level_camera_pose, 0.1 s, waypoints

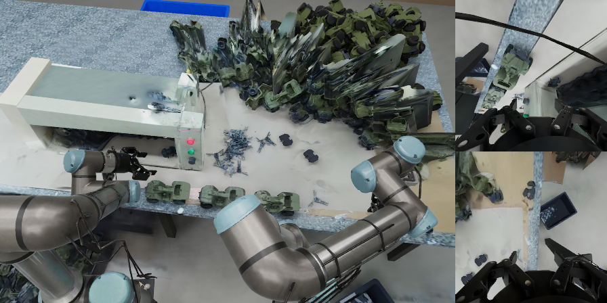R 475 1037 478, 0 100 0, -7 -1 -100, 87. L -300 1127 669, 65 67 37, -50 1 87, 88. Camera 1269, 0 84 54, 100 0 0
R619759369500600500493499400087 L425782417565567537450501587088

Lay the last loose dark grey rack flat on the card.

R619759369500600500493500400088 L428797440564567538448501585088
